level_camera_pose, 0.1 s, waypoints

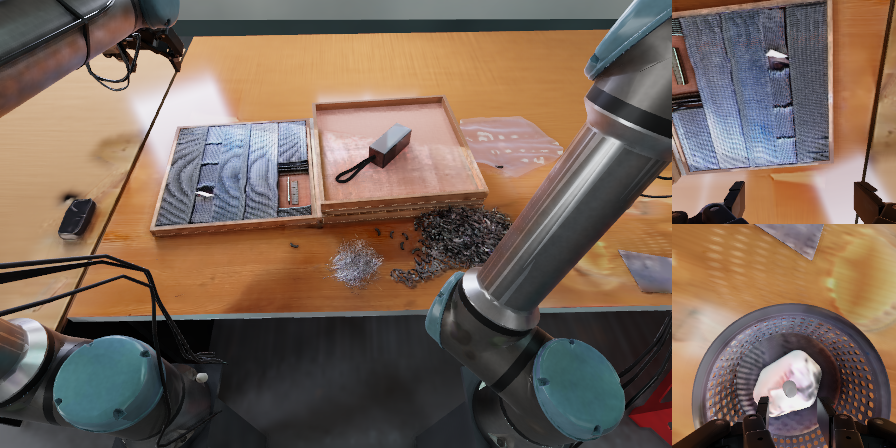R 634 643 618, 0 100 0, -95 0 -33, 43. L -372 407 704, 1 94 34, -100 1 1, 87. Camera 728, -1 80 60, 100 1 0
R658661405500600500405500467043 L407602426501594534400501501087

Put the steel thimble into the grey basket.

R658641404500600500406500467083 L407602426501594534400500502088
